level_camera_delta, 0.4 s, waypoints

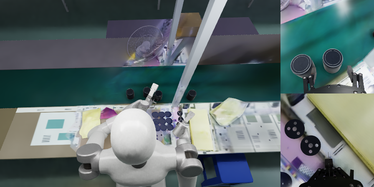R 331 1222 407, 33 86 40, 77 -1 -64, 0. L 108 1089 617, 38 59 71, 88 -1 -47, 70. Camera 1235, -1 86 50, 100 1 0

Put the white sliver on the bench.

R502482483500500500499 L500500500500500500501
